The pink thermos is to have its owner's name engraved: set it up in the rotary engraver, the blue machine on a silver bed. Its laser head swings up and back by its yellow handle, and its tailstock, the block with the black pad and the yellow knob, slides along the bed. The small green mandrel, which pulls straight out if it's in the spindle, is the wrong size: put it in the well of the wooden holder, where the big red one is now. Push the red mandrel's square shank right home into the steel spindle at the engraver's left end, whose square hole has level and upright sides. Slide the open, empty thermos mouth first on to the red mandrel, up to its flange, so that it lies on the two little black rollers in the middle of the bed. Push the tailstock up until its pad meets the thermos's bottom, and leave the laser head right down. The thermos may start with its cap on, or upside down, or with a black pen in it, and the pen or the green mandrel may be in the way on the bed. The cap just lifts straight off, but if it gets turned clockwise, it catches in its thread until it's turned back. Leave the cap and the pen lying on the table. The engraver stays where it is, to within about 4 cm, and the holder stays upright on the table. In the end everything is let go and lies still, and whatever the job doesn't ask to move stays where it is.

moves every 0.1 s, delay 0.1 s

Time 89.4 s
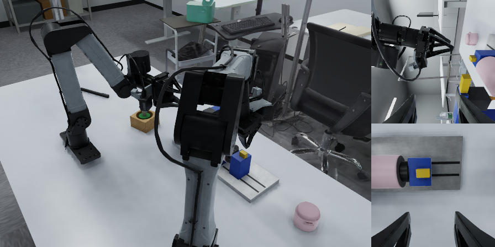C534 R536629421517598513563499423047 L496618459572499430501600500045

R504490498 L496500500
R503496499 L498500500
R502499499
hold
hold
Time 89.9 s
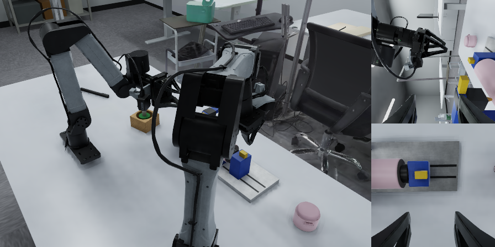C534 R537627421518597515564500423047 L495618459571499429501600499045

hold
hold
hold
hold
hold
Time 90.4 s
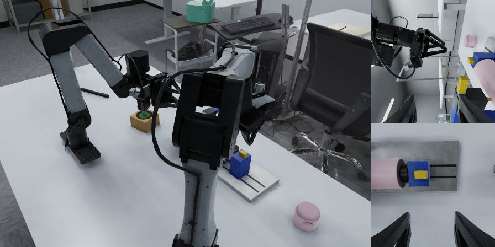C534 R537627421518597515564500423047 L495618459571499429500600499045

hold
hold
hold
hold
hold
